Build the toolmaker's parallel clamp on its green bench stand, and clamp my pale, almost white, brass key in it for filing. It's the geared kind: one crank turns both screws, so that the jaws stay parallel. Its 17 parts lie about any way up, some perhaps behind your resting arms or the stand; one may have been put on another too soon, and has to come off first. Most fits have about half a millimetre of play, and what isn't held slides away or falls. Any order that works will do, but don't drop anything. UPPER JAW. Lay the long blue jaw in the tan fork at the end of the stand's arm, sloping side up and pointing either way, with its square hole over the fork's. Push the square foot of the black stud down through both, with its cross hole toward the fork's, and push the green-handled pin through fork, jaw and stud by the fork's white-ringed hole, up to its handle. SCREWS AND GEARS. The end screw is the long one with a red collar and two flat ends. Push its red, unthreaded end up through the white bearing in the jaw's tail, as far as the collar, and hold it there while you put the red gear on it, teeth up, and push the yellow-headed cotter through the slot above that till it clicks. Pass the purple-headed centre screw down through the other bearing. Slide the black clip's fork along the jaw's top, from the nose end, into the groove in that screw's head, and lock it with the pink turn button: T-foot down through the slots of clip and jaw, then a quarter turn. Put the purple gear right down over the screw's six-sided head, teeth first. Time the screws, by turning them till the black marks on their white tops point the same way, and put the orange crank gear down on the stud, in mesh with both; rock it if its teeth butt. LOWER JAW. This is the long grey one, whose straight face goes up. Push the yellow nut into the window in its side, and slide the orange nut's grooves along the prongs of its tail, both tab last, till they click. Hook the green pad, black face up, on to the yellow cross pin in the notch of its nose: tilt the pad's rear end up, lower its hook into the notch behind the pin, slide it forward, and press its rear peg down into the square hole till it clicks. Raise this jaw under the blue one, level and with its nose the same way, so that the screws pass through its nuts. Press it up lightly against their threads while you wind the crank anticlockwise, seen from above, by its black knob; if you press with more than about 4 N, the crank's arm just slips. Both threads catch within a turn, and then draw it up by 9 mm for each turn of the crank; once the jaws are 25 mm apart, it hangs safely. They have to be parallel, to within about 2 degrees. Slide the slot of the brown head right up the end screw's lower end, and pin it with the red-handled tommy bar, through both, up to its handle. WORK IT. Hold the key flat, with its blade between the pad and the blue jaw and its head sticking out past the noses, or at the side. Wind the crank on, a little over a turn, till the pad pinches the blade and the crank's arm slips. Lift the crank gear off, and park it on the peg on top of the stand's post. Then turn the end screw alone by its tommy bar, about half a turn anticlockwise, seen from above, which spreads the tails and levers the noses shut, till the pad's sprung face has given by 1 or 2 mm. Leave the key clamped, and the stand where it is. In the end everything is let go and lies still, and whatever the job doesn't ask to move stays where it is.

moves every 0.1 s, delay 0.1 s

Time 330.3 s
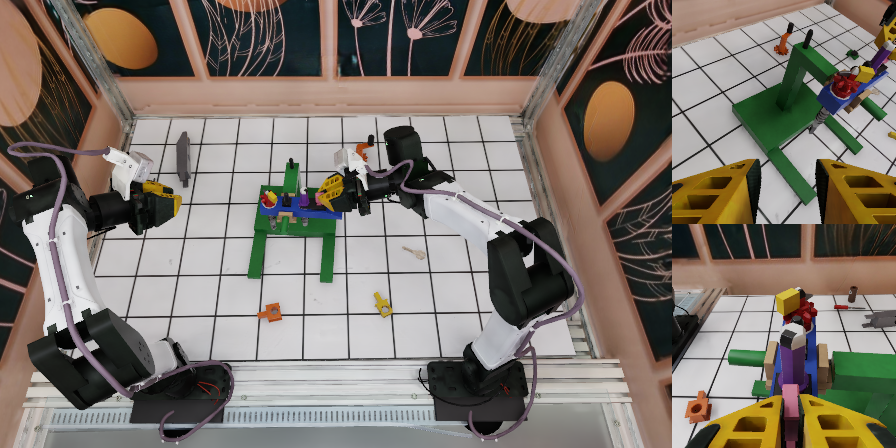C560 R497683369403522493494502600008 L432673364569547555570475433029

R500494501502510502493
R500494501501508501493
R500494502500505501493
R500494501500503501493
R500495501
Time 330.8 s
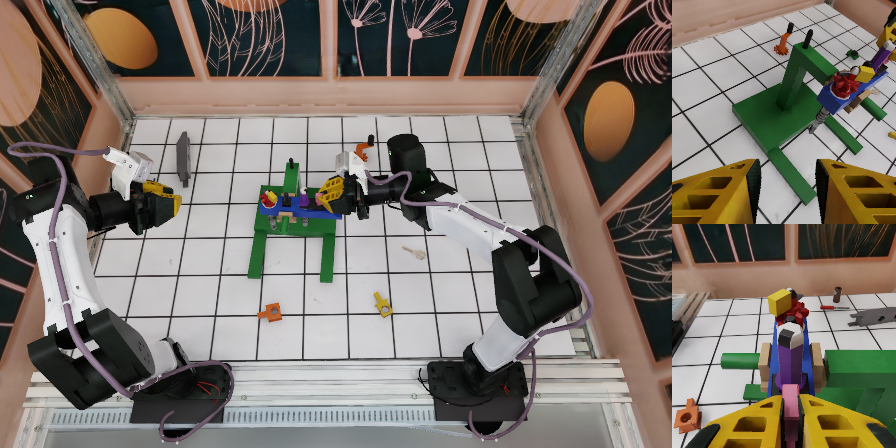C560 R497683368402521501502502600008 L432673364569547555570475433029

R500495500
R500495500
R500495500
R500495500
R500504500500502499493
R500511500499503499493
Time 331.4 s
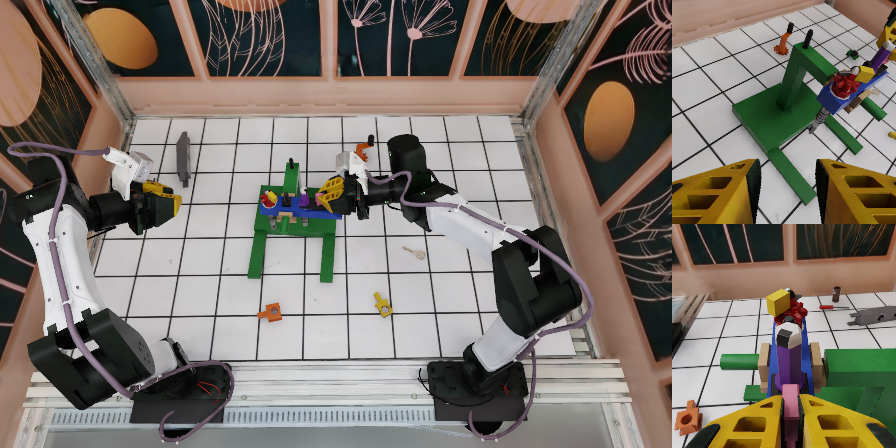C560 R497683368402521502503502600008 L432673364569547555570475433029

R500514500498503499493
R501514501498501498493
R502515502497500496493
R502512503498500497493
R501512501498499498493
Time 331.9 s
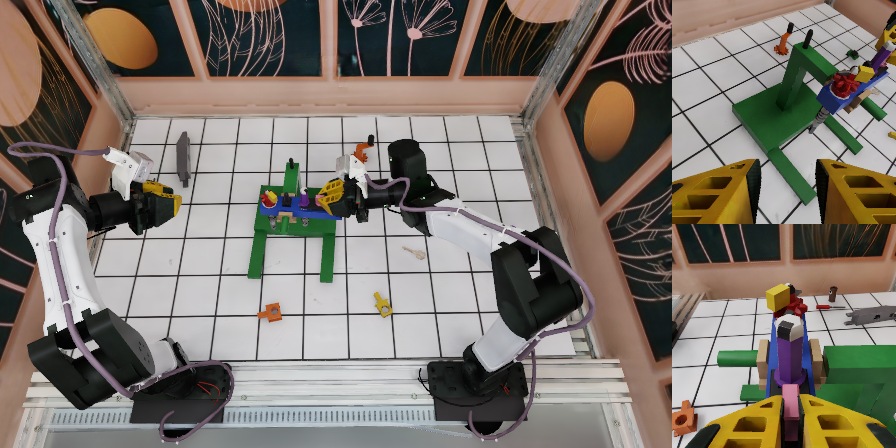C560 R497684368402520504504501600008 L432673364569547555570475433029

R501514501496500498493
R500515500495502498493
R500516500495501497493
R500516500495501497493
R500508501497500498493
